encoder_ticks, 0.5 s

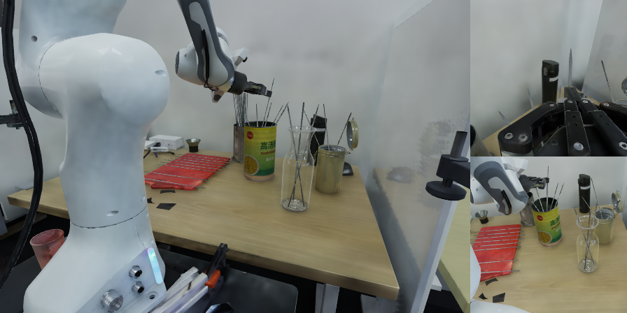R joints -5 7 15 -129 -112 131 -47, 667 -20 330, 78 -57 -27, -58 -81 3, 3. Camera -218 -335 386, 85 43 -31, 45 -89 0
1988,2124,2220,577,774,3539,1519,3

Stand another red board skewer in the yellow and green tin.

2000,2153,2225,567,731,3499,1584,0
